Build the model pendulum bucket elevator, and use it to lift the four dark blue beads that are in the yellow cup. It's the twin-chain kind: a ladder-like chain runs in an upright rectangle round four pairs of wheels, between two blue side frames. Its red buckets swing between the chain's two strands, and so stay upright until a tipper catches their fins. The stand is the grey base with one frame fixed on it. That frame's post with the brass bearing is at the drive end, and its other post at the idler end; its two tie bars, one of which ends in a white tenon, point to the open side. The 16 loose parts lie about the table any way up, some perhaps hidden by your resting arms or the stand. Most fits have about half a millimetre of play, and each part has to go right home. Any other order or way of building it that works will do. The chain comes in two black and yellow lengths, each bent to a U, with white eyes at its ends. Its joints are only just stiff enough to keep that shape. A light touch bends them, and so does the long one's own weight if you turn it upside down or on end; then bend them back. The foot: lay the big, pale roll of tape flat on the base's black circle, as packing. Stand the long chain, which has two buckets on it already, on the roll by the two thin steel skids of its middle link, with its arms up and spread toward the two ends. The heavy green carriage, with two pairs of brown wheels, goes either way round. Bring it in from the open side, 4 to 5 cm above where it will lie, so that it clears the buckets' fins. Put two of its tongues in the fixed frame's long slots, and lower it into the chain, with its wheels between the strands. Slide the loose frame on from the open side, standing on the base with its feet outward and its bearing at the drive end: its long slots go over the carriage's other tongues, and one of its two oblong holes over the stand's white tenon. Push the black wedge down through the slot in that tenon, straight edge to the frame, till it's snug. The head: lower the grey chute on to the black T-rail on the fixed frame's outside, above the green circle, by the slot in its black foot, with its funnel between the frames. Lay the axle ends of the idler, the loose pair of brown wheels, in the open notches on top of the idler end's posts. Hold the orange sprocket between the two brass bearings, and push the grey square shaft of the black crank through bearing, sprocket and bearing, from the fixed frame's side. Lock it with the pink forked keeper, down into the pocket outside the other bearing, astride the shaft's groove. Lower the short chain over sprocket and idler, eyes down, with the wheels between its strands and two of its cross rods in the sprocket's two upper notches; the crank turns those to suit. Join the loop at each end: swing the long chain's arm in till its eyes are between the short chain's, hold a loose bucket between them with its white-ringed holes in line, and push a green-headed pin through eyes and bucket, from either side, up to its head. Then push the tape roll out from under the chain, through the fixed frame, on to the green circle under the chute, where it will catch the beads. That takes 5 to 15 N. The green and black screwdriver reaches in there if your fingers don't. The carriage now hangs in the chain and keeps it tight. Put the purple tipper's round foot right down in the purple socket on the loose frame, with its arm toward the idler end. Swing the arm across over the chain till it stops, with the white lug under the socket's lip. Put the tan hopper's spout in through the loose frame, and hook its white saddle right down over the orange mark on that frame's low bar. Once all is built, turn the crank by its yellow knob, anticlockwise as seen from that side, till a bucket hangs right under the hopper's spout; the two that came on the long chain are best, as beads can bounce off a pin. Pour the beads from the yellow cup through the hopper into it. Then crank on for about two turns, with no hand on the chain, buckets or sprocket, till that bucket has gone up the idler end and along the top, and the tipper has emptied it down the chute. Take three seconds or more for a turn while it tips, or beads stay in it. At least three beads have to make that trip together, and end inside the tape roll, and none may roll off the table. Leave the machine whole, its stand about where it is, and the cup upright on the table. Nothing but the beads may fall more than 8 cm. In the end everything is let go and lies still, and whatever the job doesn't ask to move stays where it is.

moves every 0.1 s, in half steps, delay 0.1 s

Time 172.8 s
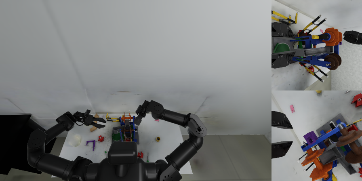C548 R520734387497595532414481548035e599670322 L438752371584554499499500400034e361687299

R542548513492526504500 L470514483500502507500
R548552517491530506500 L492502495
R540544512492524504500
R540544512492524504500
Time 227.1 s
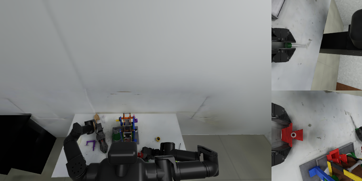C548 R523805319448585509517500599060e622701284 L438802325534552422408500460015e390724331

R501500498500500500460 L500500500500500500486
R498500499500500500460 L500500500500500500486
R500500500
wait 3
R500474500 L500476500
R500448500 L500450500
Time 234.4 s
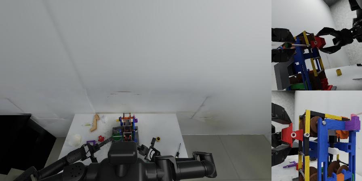C548 R488747334411500546500600501060e621709283 L461748340586484549498594534015e357708255

R500500522
R500500522
R500500519
R500500514
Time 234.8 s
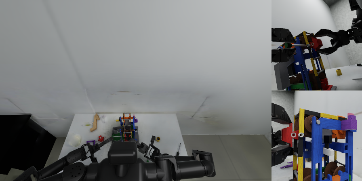C548 R488747338411500546500600501060e621710285 L461748340586484549498594534015e357708255

R500500514
R501502517
R501502517
R501500510
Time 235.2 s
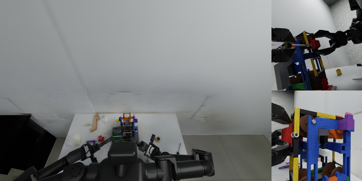C548 R488747341411500546500600501060e620711285 L461748340586484549498594534015e357708255

hold
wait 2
L502500501
L505498503
L503500502
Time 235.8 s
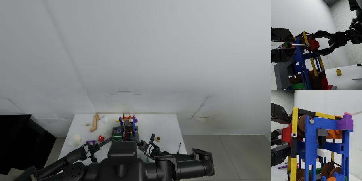C548 R488747342411500546500600501060e620711286 L461748340586484549498594534015e357708256

hold
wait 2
L504500501
L507500500
L507500500
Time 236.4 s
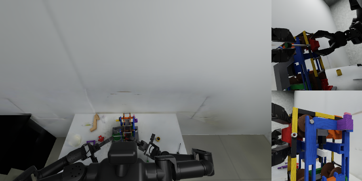C548 R488747342411500546500600501060e620711286 L462747340586484549498594534015e357708256

L506502499
L506500499
L507500500
L507500500
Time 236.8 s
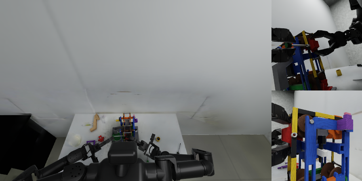C548 R488747342411500546500600501060e620711286 L463747340586484549498594534015e357708257

L507502500
L507502500
L507500500
L507500500
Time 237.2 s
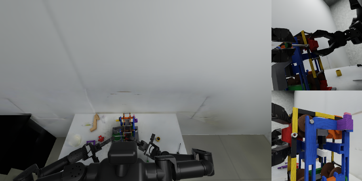C548 R488747342411500546500600501060e620711286 L464748341586484549498594534015e356708259

L507500500
L510500499
L510500499
L510500499
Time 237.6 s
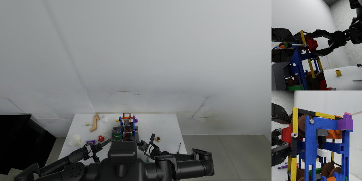C548 R488747342411500546500600501060e620711286 L466748341586484549498594534015e356709260

L509500501
L509500501
L509500501
L512500500
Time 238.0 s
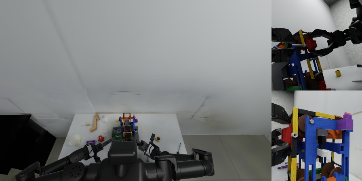C548 R488747342411500546500600501060e620711286 L467748341586484549498594534015e356709262

L512498500
L514498500
L509500501
L509500501
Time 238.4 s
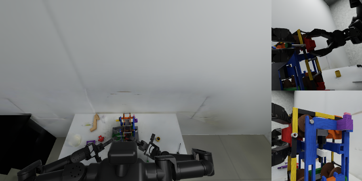C548 R488747342411500546500600501060e620711286 L469748341586484549498594534015e356709264

L510500499
L512500500
L509500501
L509500501
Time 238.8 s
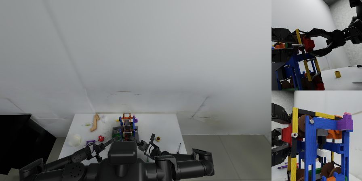C548 R488747342411500546500600501060e620711286 L472748341586484549498594534015e355709267

L512500500
L512500500
L507500500
L507500500
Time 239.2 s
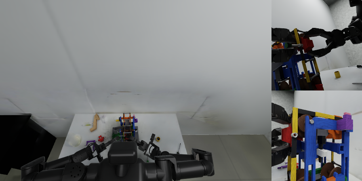C548 R488747342411500546500600501060e620711286 L474748341586484549498594534015e355710270

L512500500
L510500499
L510500499
L510500499
